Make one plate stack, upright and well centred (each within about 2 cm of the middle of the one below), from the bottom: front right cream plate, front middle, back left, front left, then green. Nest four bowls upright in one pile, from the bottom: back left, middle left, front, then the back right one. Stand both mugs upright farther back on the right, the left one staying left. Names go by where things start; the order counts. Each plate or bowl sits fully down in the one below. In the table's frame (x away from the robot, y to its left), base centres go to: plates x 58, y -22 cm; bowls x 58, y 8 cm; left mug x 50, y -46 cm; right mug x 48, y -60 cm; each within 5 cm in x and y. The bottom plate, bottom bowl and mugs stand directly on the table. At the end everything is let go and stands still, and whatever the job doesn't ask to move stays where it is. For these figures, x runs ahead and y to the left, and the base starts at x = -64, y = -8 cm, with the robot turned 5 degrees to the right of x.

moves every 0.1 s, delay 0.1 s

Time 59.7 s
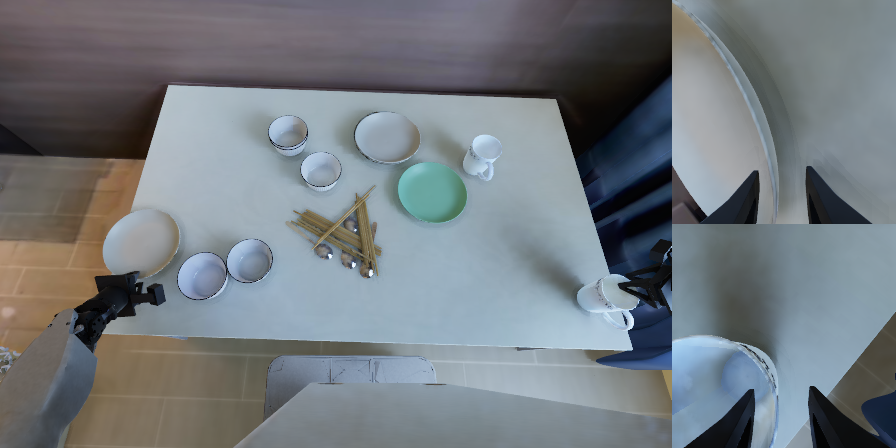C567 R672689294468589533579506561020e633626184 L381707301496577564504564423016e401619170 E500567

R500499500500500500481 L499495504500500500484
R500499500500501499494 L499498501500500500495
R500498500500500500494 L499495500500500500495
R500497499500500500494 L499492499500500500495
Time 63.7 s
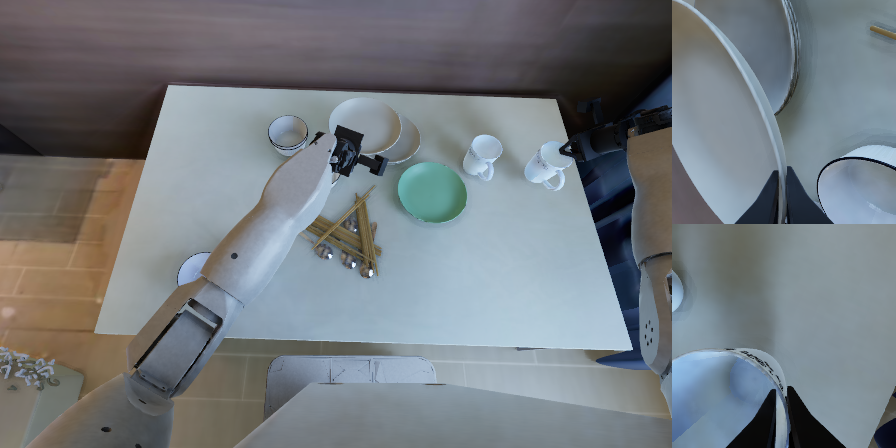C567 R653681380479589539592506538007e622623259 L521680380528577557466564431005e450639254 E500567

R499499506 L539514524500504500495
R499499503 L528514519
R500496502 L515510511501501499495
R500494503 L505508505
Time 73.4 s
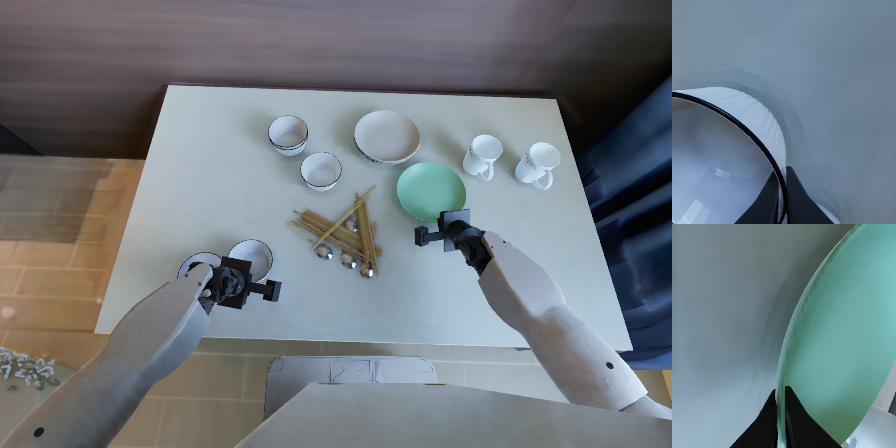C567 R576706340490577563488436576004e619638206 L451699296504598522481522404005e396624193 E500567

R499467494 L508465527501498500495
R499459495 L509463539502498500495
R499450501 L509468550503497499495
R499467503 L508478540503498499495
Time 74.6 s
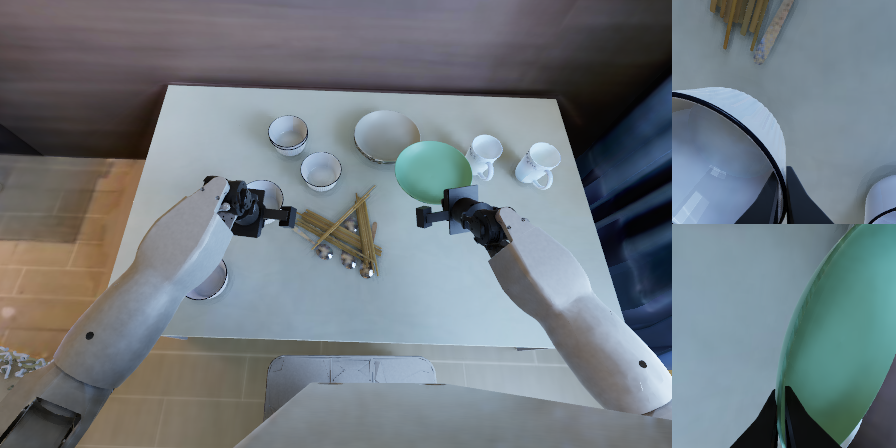C567 R569681346489578562486437577004e622636215 L460681334502598522488522403005e408632226 E500567

R474490555503497501496 L514477579502496499495e528496570
R475493555502497501496 L515480582501495499495e533493572
R476494554502497501497 L517483584501495499495e538490574
R475493554502498501496 L519484587501495499495e541486575
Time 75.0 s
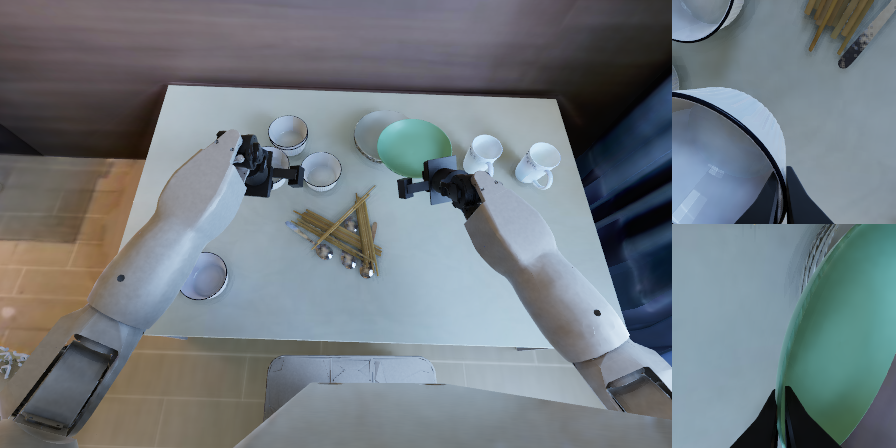C567 R560682364486578561483438576004e612638232 L463677356501597523493523403005e417632245 E500567

R475493554503498501496 L521484589501496499495e545482576
R477495548503498501496 L520486587502496499495e547479572
R480499541503498501496 L519489583502496499495e548476568
R487504527 L517494568502497499495e542478555
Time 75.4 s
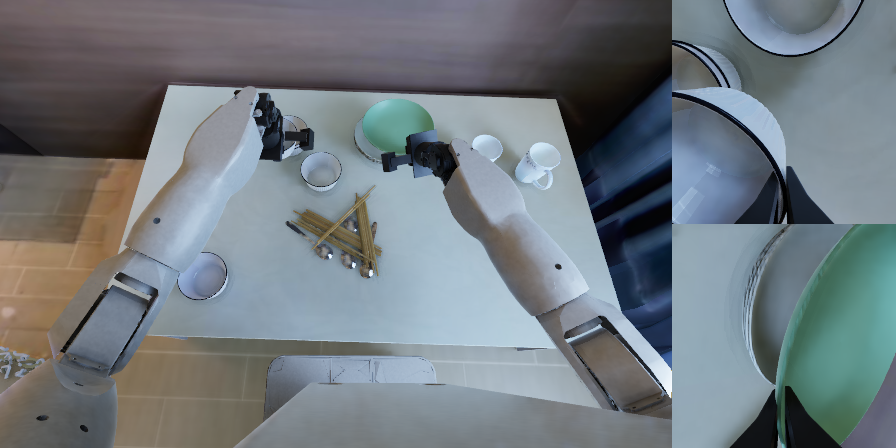C567 R552683382484577562481436575004e602638246 L467676379500597523497523403005e428628264 E500567

R491505519e490494517 L515499551e535481541
R495504510e497495510 L510501526
R500502506 L505503508
R503497505 L500506499
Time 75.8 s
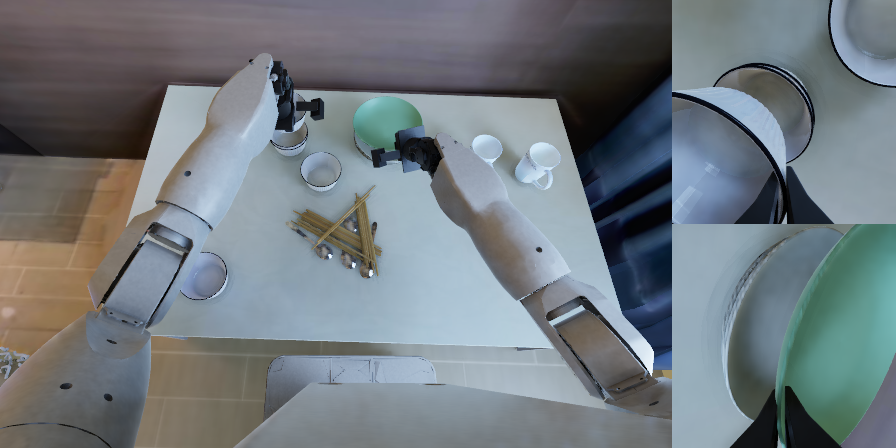C567 R548688385483577561480437575004e599637251 L473676393502597525498525403005e438624275 E500567

R502494505 L497503499
R501493505
R501493505 L499498501
R501493505 L499497502
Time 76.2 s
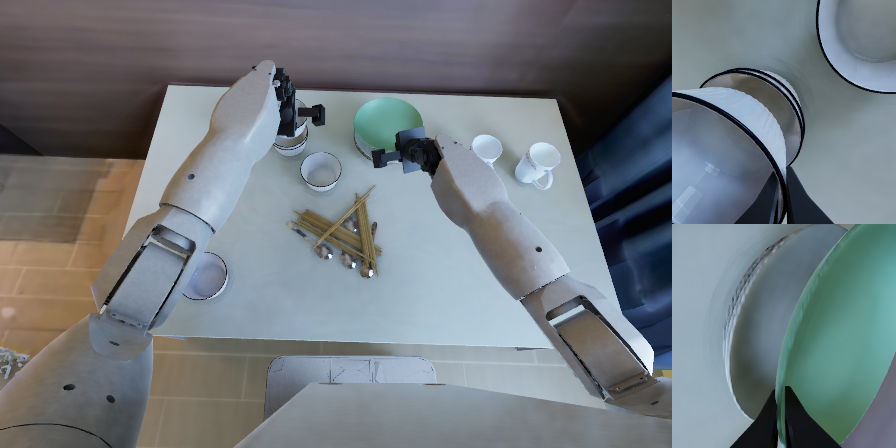C567 R549687385483577562480436574004e599637251 L473679391501597523498524403005e439624275 E500567

R501495503 L499497501
R501497502 L499497501
R500498501 L499497501
L499498501
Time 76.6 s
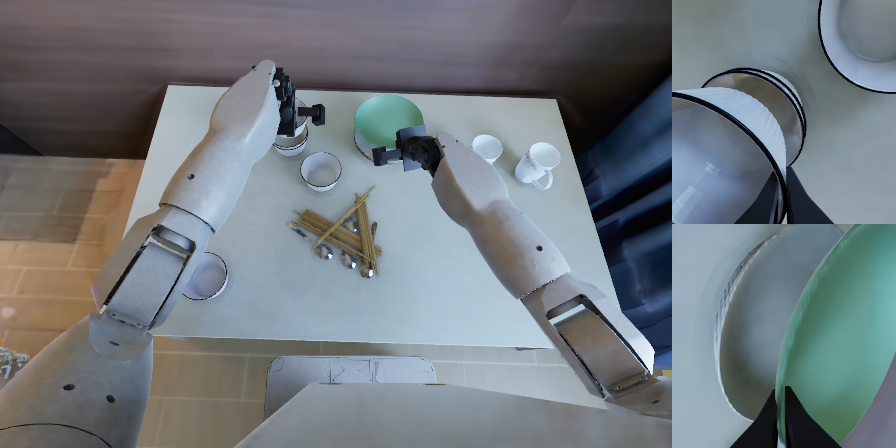C567 R549686386483576562480435574004e599637252 L472678391501597524498524403005e439624275 E500567

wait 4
R500502499499499500496 L499503500
R501505498 L498508499
R502513497 L497519498
R502520496499500501497 L498528497498499500495
R500522495 L499530496
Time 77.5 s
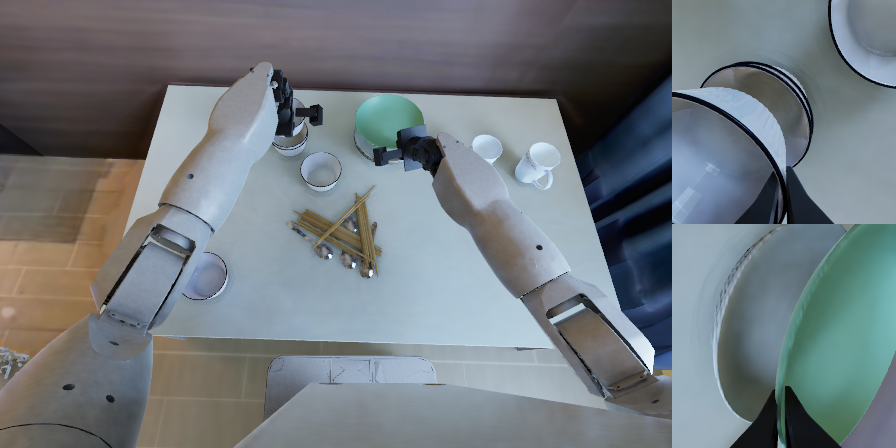C567 R550689387483576563480435573004e598637252 L469683393500597525499525403005e439625275 E500567

R499520495 L503527495
R497513496 L507518496
R496507497 L505512496
R497503498 L504505498
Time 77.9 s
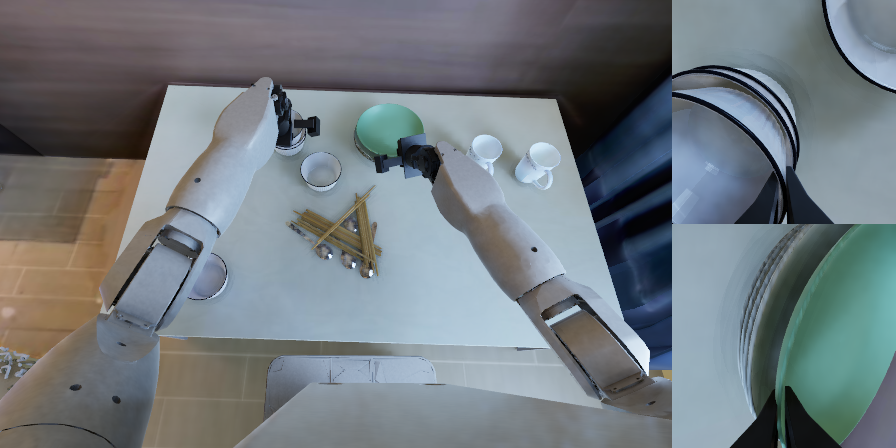C567 R550695386483577562481436575004e597637251 L469691392500597523500523403005e441625275 E500567

R498501498 L503502498
R498501498 L503502497
R498501498 L503501498
R498501498 L503501498
R498501498 L503502498
R498501498 L503501498
R499500499 L503501498
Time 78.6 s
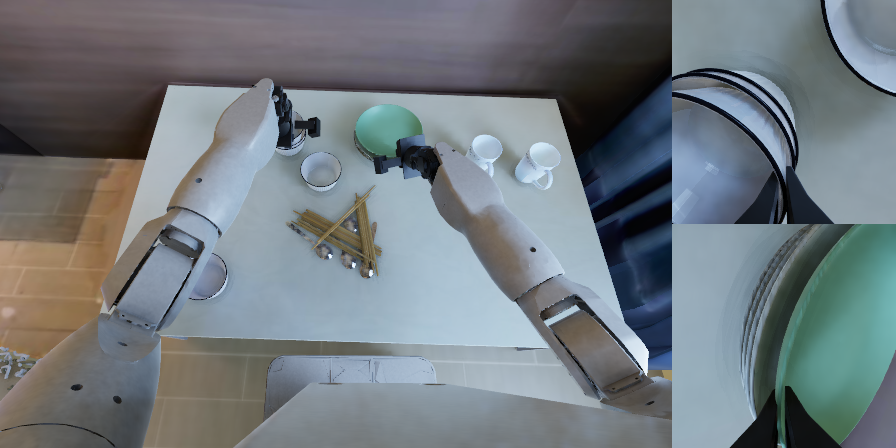C567 R550696386482577562481436574004e597637251 L470691392500597523500523403005e442625275 E500567

L501500499
hold
hold
hold
R500499500500500500514 L500499499500500500514
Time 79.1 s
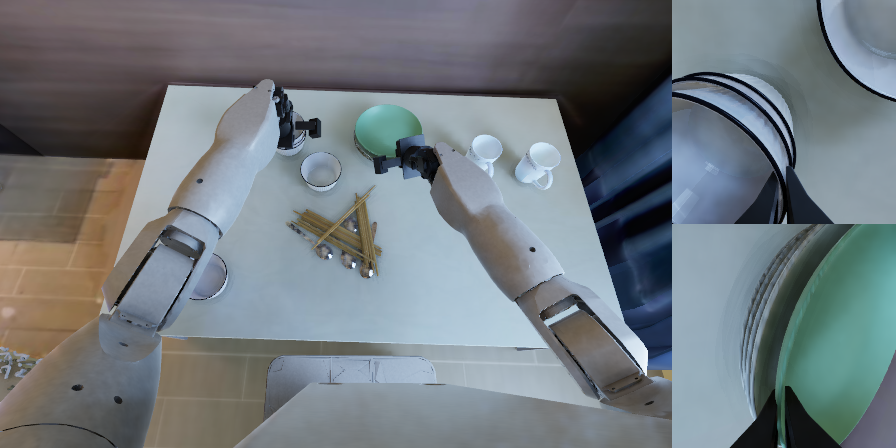C567 R550696386482577561481436574004e597637251 L470691391500597523500523403005e442626275 E500567

R500499499500500500511 L500499500500500500511
R500499499500500500509 L500499500500500500509
hold
hold
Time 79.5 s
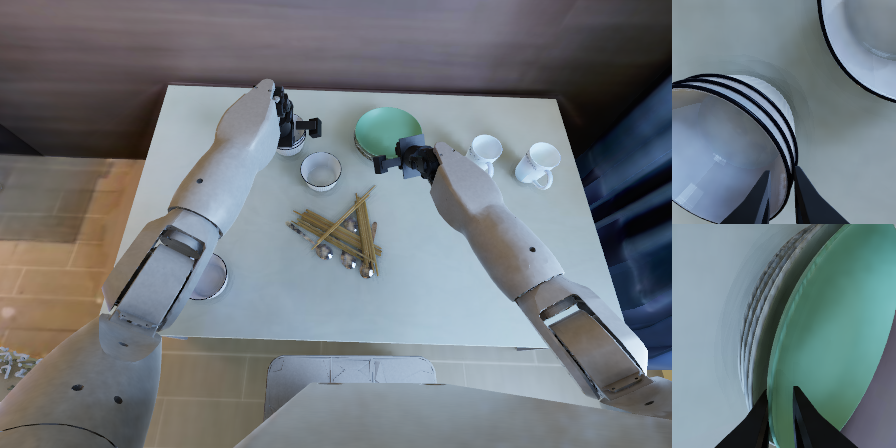C567 R550695386482577562481436574014e597638251 L470691392501597523499523403015e442626275 E500567

hold
R501496497 L500496499
R502494494 L500493498
R505486485 L501483494501501500500
R512480477 L500475490
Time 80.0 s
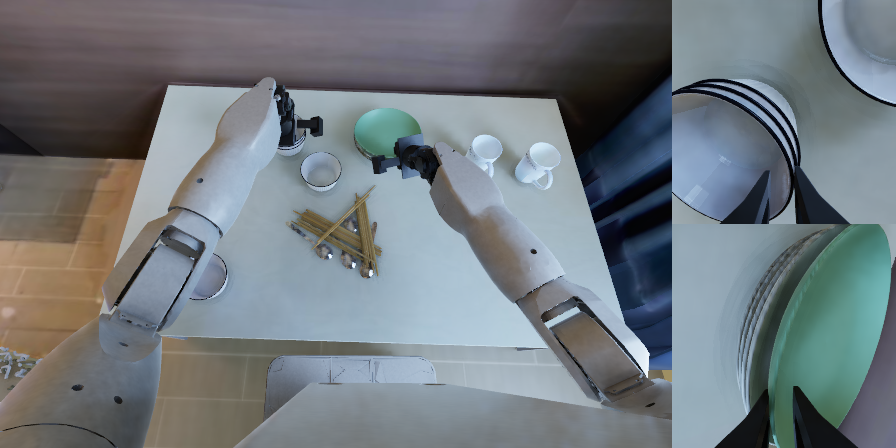C567 R549692383481576562480435574014e600638248 L473687392502597524498524403015e440626274 E500567

R522473467 L503474479500504501500
R529471459 L506477470500507501500
R536473451 L516487458500511501500
R540478447 L524497450500514501500
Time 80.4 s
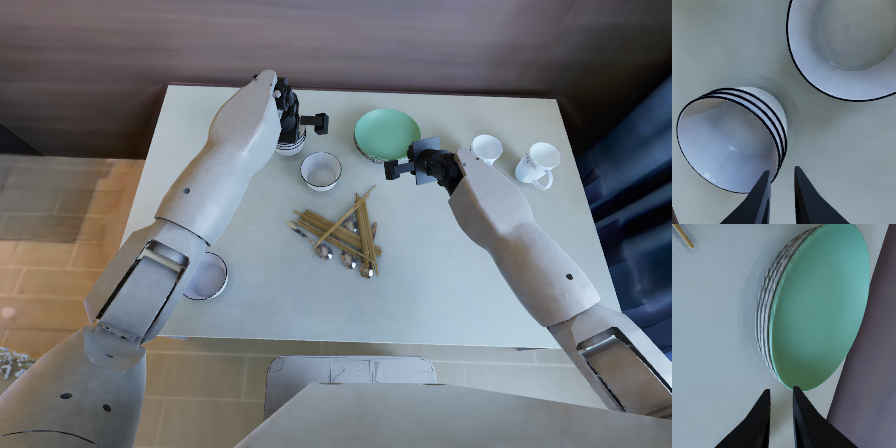C567 R557679370481575563481434573014e612637236 L477677382504597526490526404015e434628268 E500567

R541481446 L527507446499516501500
R541481446 L525512448499516502500
R536483451 L517513460500512501500
R532485456 L512512471500508501500
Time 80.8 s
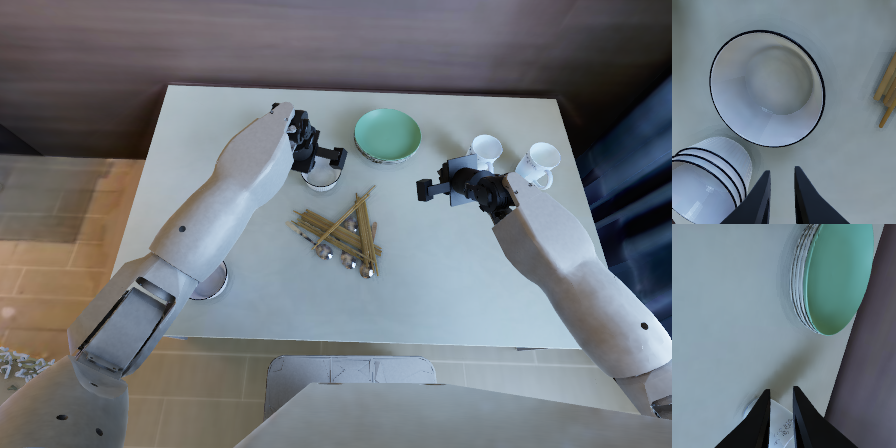C567 R572670351481575563481434573014e628632220 L489680363509597523469525408015e429632258 E500567

R521492469 L505510484500504501500
R514496478 L499508493
R506499489 L497504498
R503501495 L497501500
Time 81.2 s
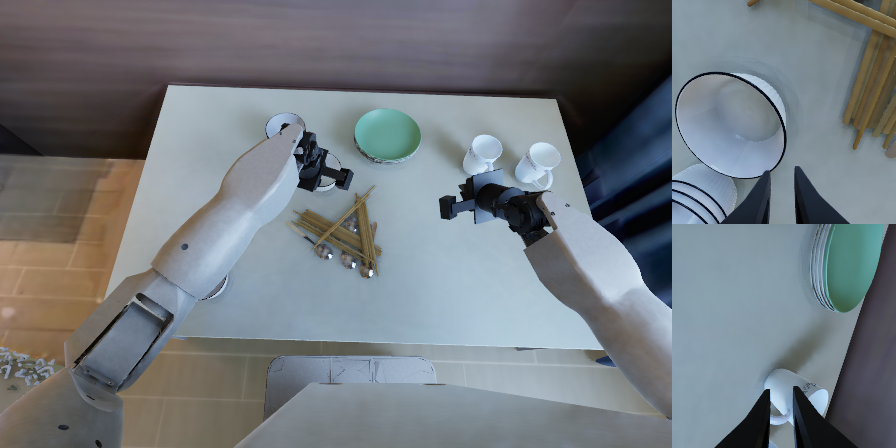C567 R577668342482576562481435574014e636628211 L491684358509597523465525409015e428634254 E500567

L497500501
L497499501
L497499500
L497499500
L497499500
L498499500
hold
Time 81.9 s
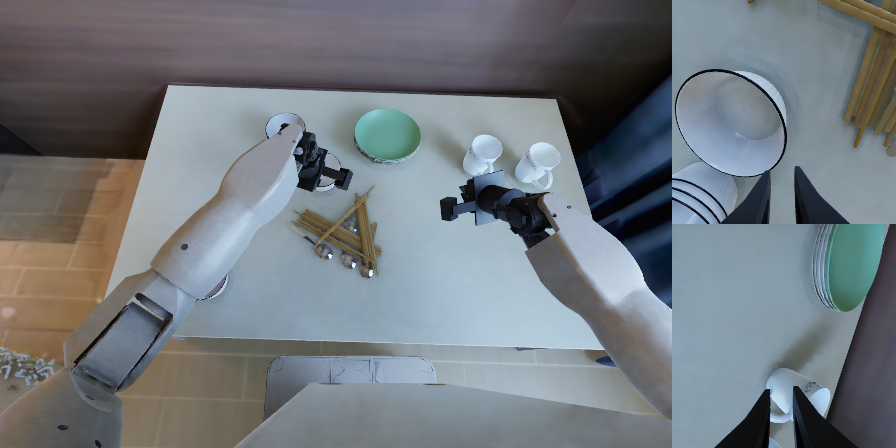C567 R578668342482576562481435574014e636628211 L490684358509597523465525409015e428634254 E500567

hold
hold
L499505501499500500516
L499511503499500500516
L500523505499500500509
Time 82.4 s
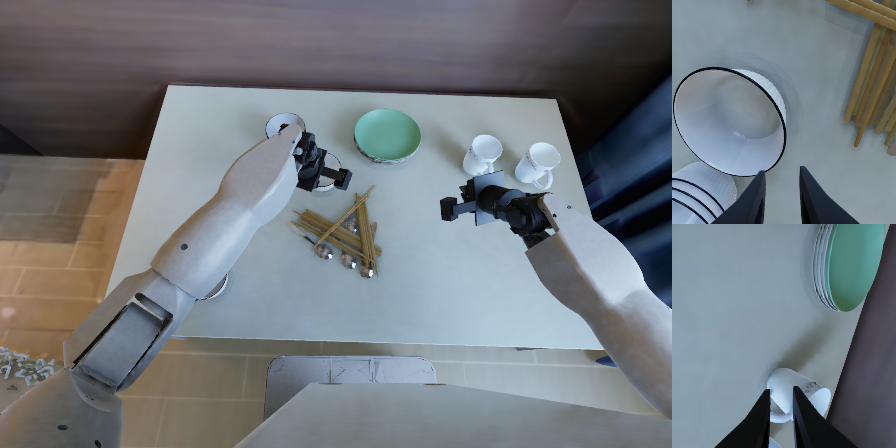C567 R578668342482576562481436574014e636627211 L489686359508597523466524409029e428634254 E500567

L502530506
L507530505
L509525504
L507514504
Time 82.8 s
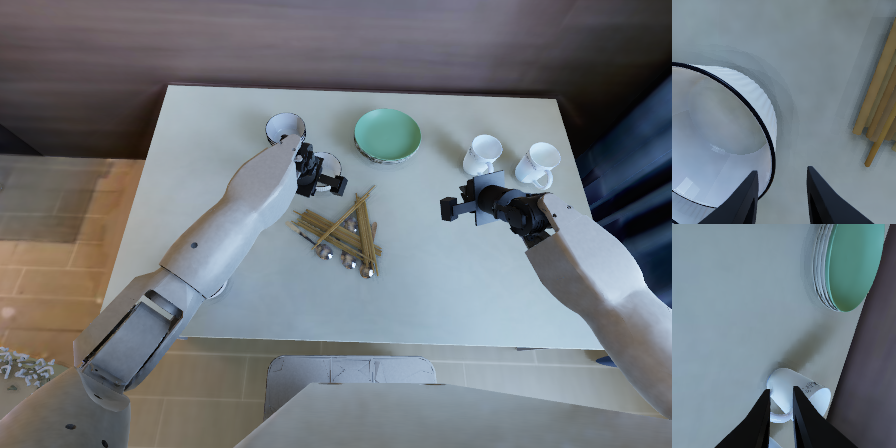C567 R578668342482576562481436574014e636627211 L488698361508597522466523409030e431635254 E500567

L504507503
L503501503
L504499502
L504498501
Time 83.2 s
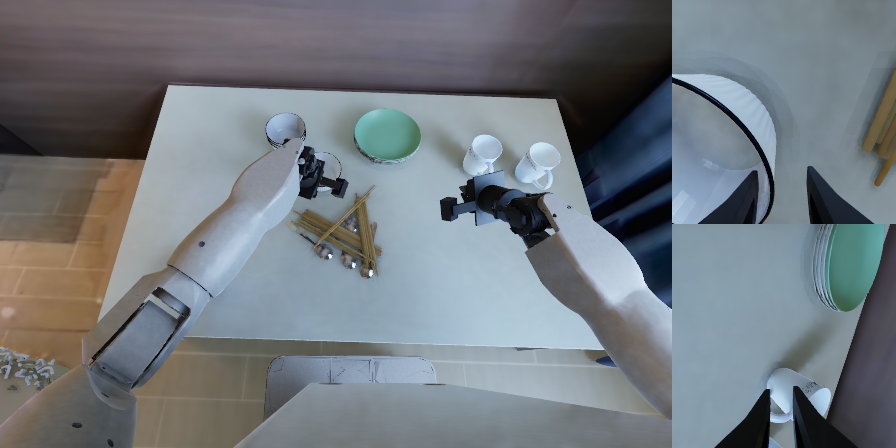C567 R578668342482576562481436574014e636627211 L488700362508597522466523409030e433635255 E500567

L504498500
L504498500
L503498500
L503498501
L501498501
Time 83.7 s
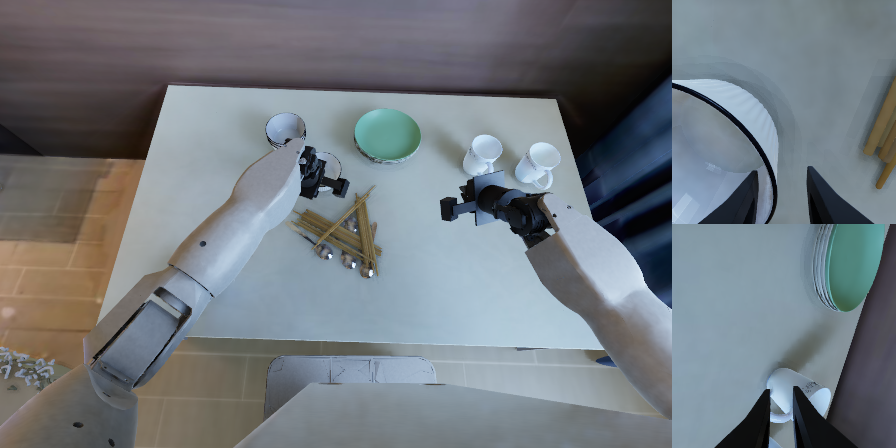C567 R578668342482576562481436574014e636627211 L489700362508597522466523409030e433635255 E500567

hold
hold
hold
L499499499500500500470
L499499499500500500470
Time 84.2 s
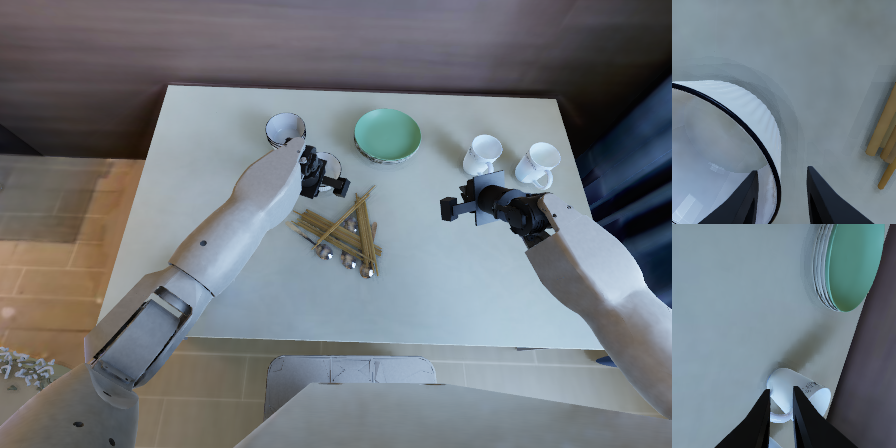C567 R578668342482576562481436574014e636627211 L490700362508597522466523409016e433635255 E500567

L500499500500500500483
L499499500500500500495
L499499499500500500495
L499500499500500500495
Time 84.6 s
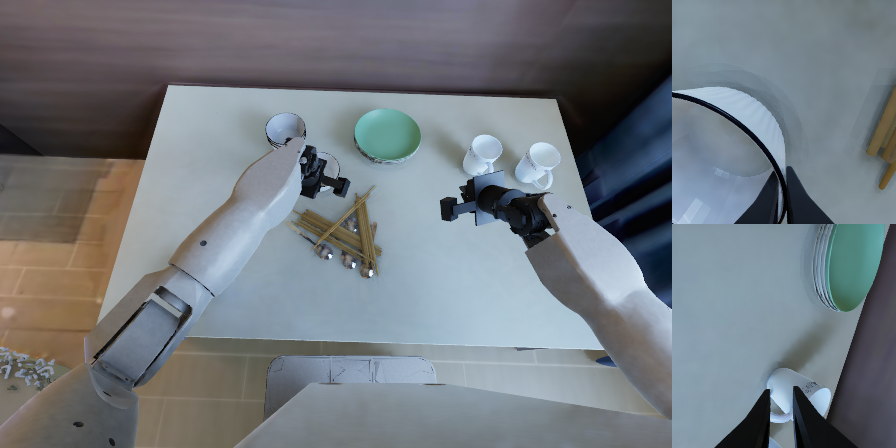C567 R578668342482576562481436574014e636627211 L490700362508597522465524409005e433635255 E500567

L500495500
L500491500
L500476501
L500463503
L495445510
L491434516
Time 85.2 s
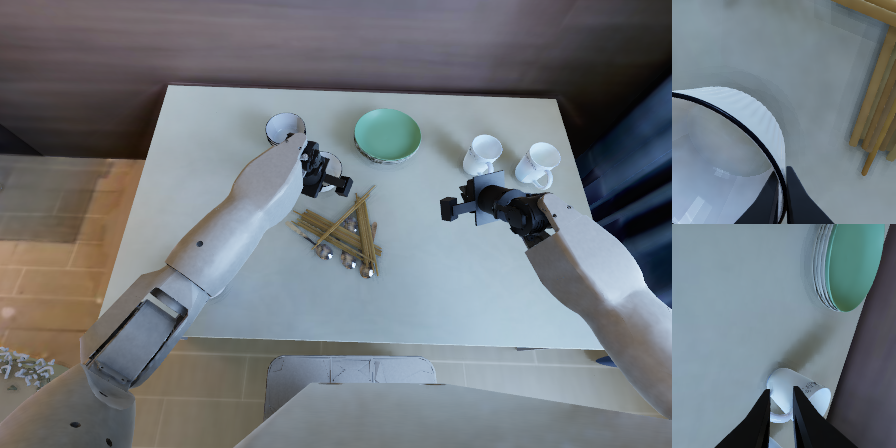C567 R578668342482576562481436574014e636627211 L491690360508598519464521409005e431634257 E500567

L483438526503498499495
L478447534503499499495
L469466542
L463480548
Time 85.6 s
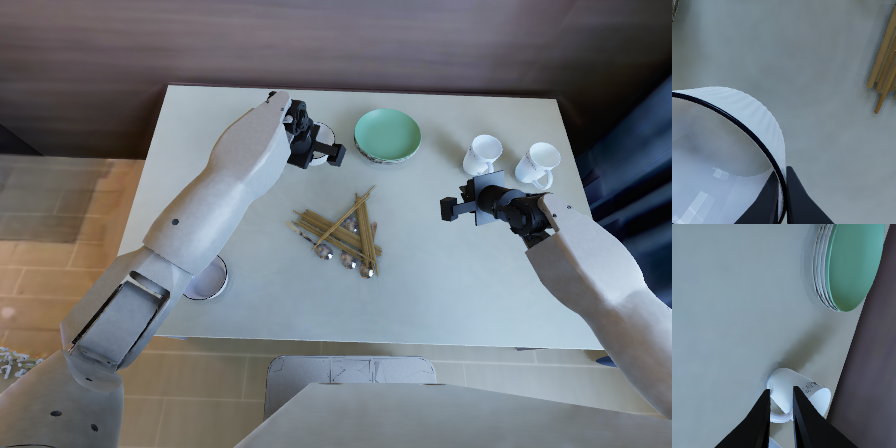C567 R578668342482576562481436574014e636627211 L484672370509597521464523409005e428628264 E500567

L459491551501498500495
L461496550e500476530
L472501540e502481525
L479503531
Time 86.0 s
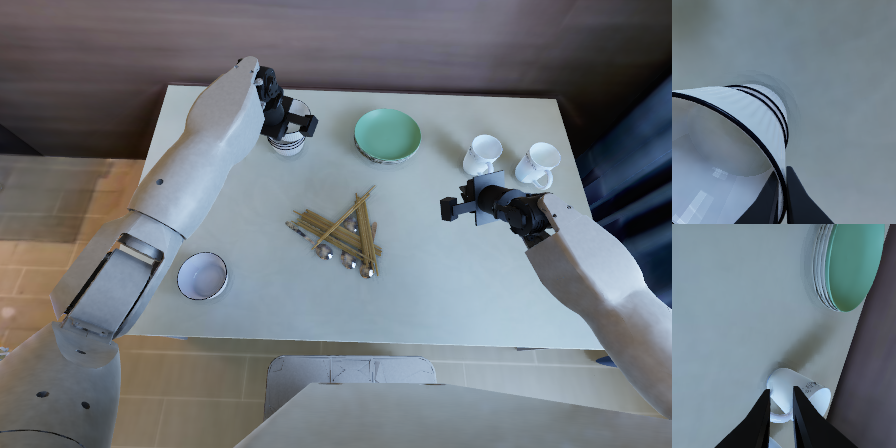C567 R578668342482576562481436574014e636627211 L468673388508597521466523409005e428622273 E500567

L490505516
L500505507
L505501502
L505498502
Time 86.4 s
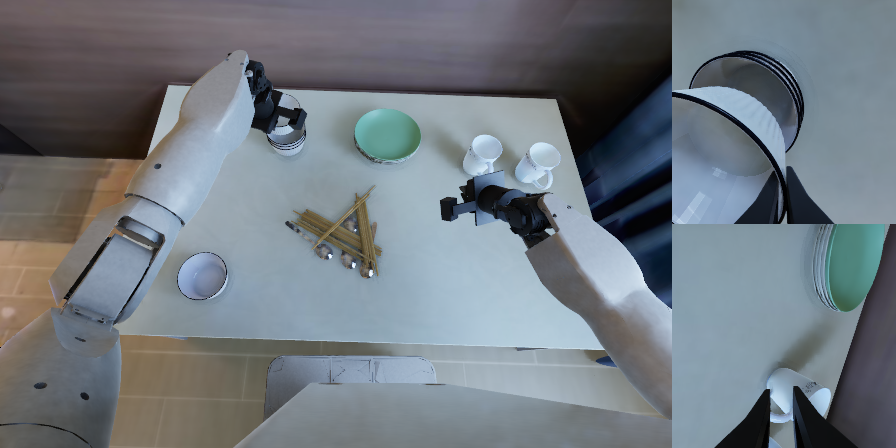C567 R578668342482576562481436574014e636627211 L465676392507597521467522408005e429620276 E500567

L503497502
L502496503
L502496503
L502496502
L501496502
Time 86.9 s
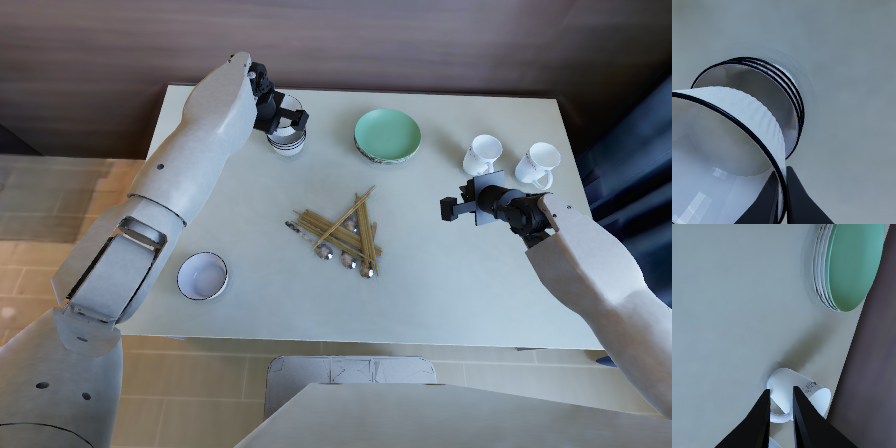C567 R578668342482576562481436574014e636627211 L465676392508597521466523409005e429620276 E500567

L501497501
L501497501
L500497501
L501498501
L500498500
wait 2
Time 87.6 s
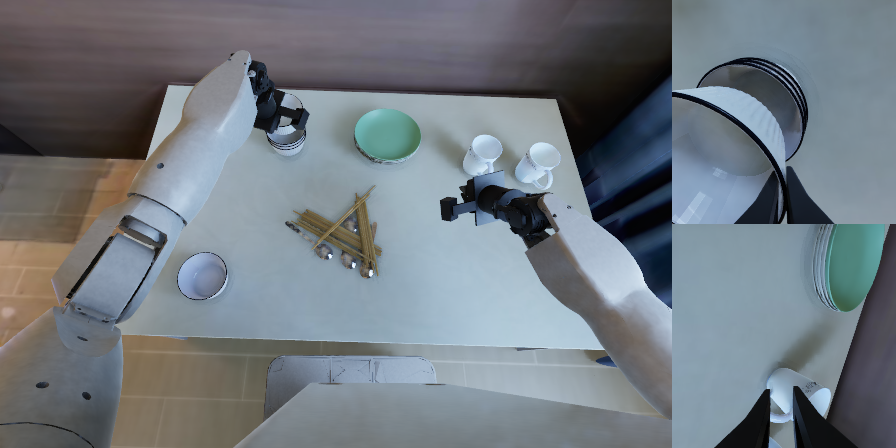C567 R578668342482576562481436574014e636627211 L466675392508597522466523409005e429620277 E500567

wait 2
L499504500500502500495
L498509500500504500495
L497519500500505500495
L497527500499506501495
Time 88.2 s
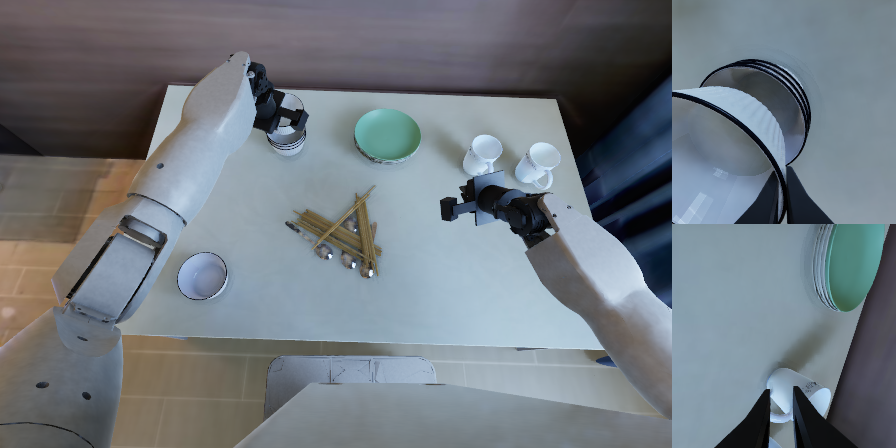C567 R578668342482576562481436574014e636627211 L465678393510597523462525411005e430620277 E500567

L499528499499504501495
L501524499
L502514500
L501509499
